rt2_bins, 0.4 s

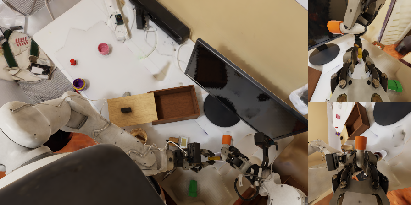R 440 -101 176, -3 80 -60, 45 -53 -72, 24. L 397 -98 120, 81 -57 -10, -58 -82 1, 13. Camera 200 -2 1041, 17 22 -96, 79 -61 0

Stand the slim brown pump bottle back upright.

0 128 128 126 128 128 128 255 128 128 128 128 128 128 255
